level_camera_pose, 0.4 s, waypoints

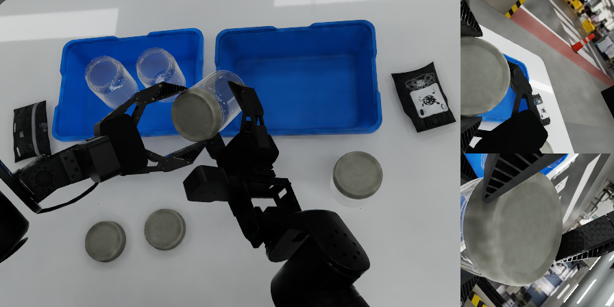R -130 653 318, -40 15 90, 65 -65 39, 84. L -146 596 261, 78 40 47, 24 51 -83, 82. Camera 841, -15 94 31, 99 16 0
R467663329460515590565435539084 L464649315578540547524551417082

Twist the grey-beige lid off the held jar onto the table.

R468664330460515590565435539042 L463648314578540547524551417041
